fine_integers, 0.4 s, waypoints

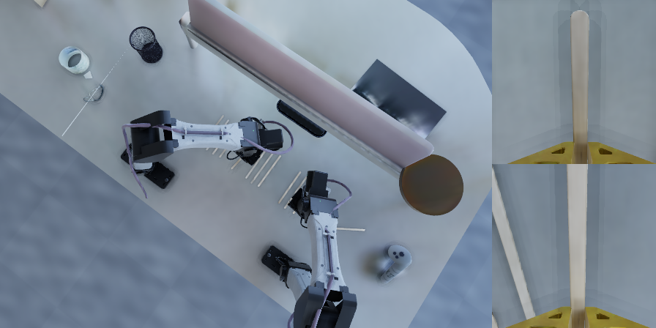R 201 -212 39, -2 -1 -100, -11 -99 1, 5. L 241 48 39, -3 2 -100, -11 -99 -1, 5. Camera 124 -43 964, 9 7 -99, 58 -81 -1
20104,-21247,3945,31297,-1777,-274,481,24114,4784,3912,-31213,1696,550,493

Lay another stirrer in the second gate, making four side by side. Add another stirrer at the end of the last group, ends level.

20130,-20661,3091,31377,-233,-221,0,24450,2796,3143,-31259,256,227,0
